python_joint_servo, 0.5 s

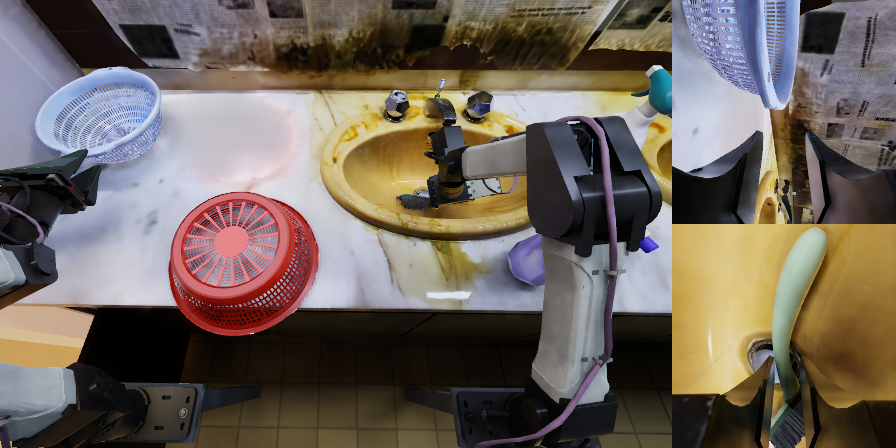R joints 7 139 84 -17 21 90, 482 -275 -113, 32 -32 -89, -95 -12 -30, 20. L joints 35 99 29 60 27 -82, 397 453 126, 98 13 -15, 16 -4 99, 35. Camera 51 -16 558, 46 1 -89, 1 -100 0
right.servo_j([0.130, 2.426, 1.461, -0.301, 0.369, 1.573])
right.gripper.move(0.020)
left.servo_j([0.605, 1.725, 0.505, 1.049, 0.463, -1.430])
left.gripper.move(0.035)

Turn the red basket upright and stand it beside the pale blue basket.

right.servo_j([0.115, 2.435, 1.456, -0.265, 0.337, 1.546])
right.gripper.move(0.000)
left.servo_j([0.337, 1.314, 0.386, 0.629, 0.128, -1.081])
